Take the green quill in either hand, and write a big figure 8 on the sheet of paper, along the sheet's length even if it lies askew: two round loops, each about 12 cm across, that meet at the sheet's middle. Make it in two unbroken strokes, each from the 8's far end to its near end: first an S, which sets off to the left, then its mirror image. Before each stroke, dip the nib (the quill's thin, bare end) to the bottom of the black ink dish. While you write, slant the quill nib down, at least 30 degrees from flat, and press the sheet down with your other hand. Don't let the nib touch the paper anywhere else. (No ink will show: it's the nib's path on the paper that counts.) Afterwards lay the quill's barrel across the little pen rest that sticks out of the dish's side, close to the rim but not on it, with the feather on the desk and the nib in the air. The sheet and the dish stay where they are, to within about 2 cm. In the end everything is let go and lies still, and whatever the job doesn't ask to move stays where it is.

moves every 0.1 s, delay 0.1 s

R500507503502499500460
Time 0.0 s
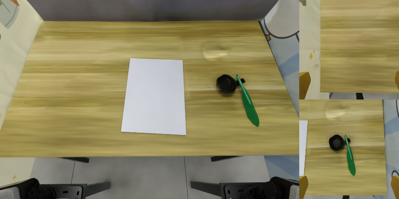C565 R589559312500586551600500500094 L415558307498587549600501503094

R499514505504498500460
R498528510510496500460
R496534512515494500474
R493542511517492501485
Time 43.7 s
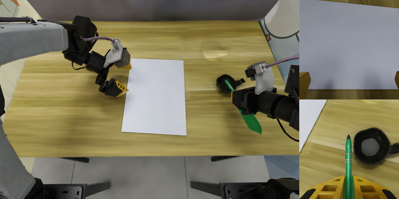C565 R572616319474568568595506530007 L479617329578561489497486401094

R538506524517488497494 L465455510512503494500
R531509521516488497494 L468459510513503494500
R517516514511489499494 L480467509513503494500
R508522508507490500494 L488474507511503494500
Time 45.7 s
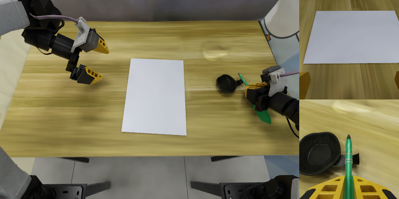C565 R586627328468554578591496541007 L466604332582557493494496400094

hold
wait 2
R501503500500500499494
R501505500500500498494
R502507500500500497494
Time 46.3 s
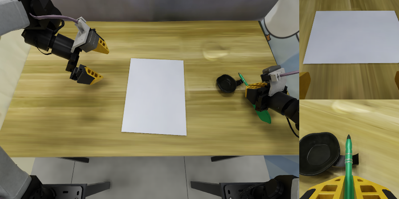C565 R586627328468554578591496541007 L466604332582557493494496400094

R502507500500500496494
R502507499499500497494
R501506498
R501506498
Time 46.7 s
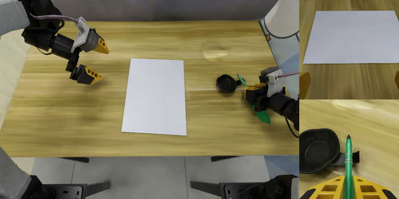C565 R587629328467554577591495542007 L466604332582557493494496400094

R501506498498501498494
R501507497
R501508497497501499494
R501508497
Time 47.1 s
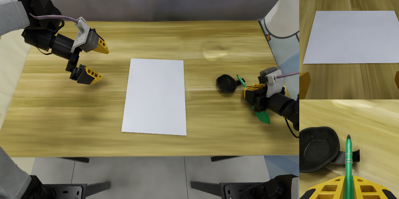C565 R587630328468555577591495542007 L466604332582558493494496400094

R501508497
R501507498498501500494
R501507498
R501506498498501500494
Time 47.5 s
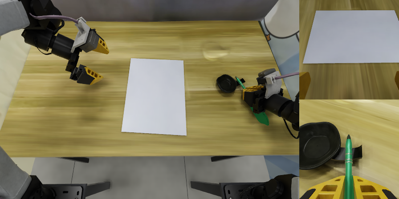C565 R586631328467556576591496542007 L466604332581558493494496400094

R500508497497501500494
R500500500500500500494
hold
hold
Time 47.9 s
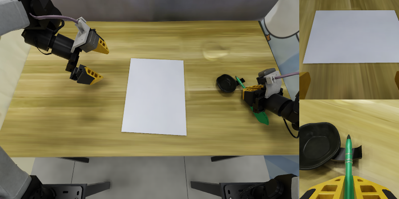C565 R586631328467556576590496543007 L466604332581558493494496400094

hold
R500500500500500500524
R500500500500500500524
R500500500500500500517
hold
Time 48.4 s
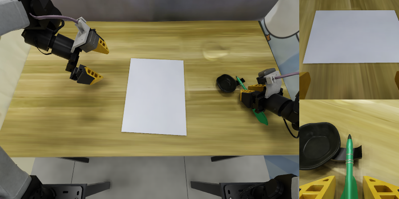C565 R586631328467556576590496543030 L466604332581558493494496400094

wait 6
R501494501502500499500
R502488503504500498500
R502480504506500497500
R503473505507500496500
R504462500506500497500
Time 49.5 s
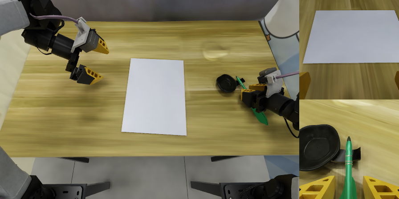C565 R587629328467555577590495542030 L466604332581558493494496400094

R505456495503500498500
R506445492502500499500
R506438491502499499500
R505445493504499499500
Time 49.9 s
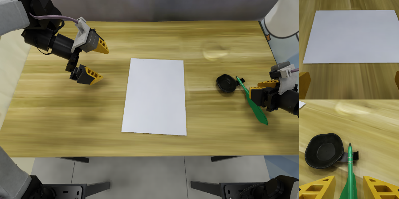C565 R588618324467558574591499541030 L466604332581558493494496400094

R504456497505498498500
R501475499504498499500
R500486501504498499500
R499490501503499499500
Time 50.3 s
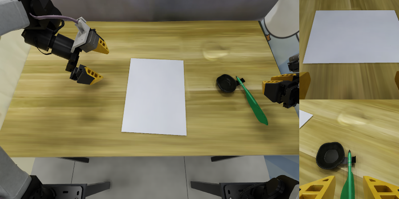C565 R589607322467558575591498541030 L466604332581558493494496400094

R499491501503499499500
R499491501503499499500
R499490502503499498500
R499492502503499499500
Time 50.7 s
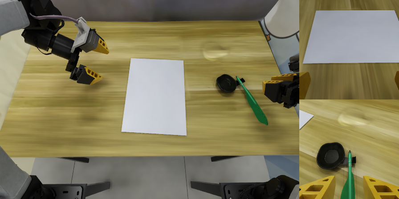C565 R589607322467557575591498542030 L466604332581558493494496400094

R499495501
hold
hold
hold
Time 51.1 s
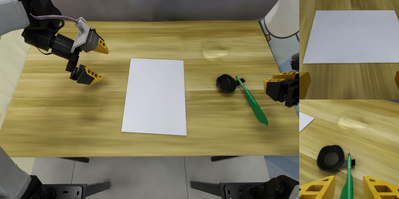C565 R589605323467556576591497542030 L466604332581558493494496400094

hold
hold
hold
hold
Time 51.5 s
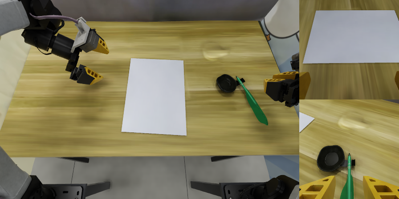C565 R589605323466556576591497542030 L466604332581558493494496400094

hold
hold
hold
hold
